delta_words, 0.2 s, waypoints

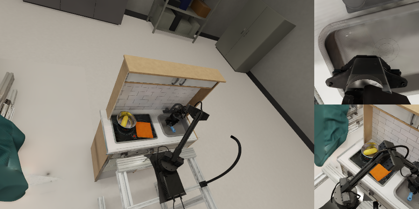R 481 855 698, 0 100 -2, 99 0 14, 36. Camera 916, 31 68 67, 91 -41 0

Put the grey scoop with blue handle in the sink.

R right 9 down 15 away 8 tipaway 1 ccw 1 tipright 1 close 11
